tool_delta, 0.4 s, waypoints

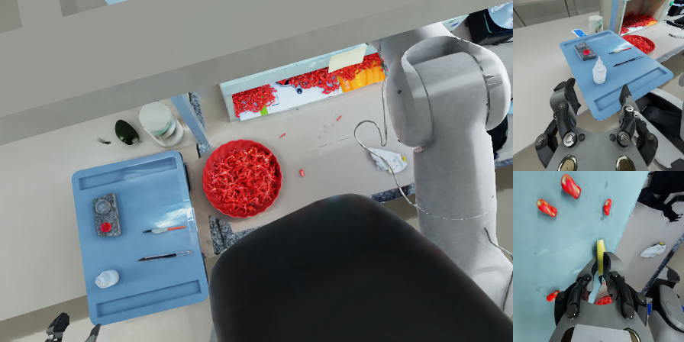R 295 744 498, 33 91 25, 60 1 -80, 9. L -421 823 -217, 26 26 93, 96 0 -27, 74. Camera 1040, 0 98 18, 100 0 0

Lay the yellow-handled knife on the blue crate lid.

R504501486500500500491 L500500500500500500501
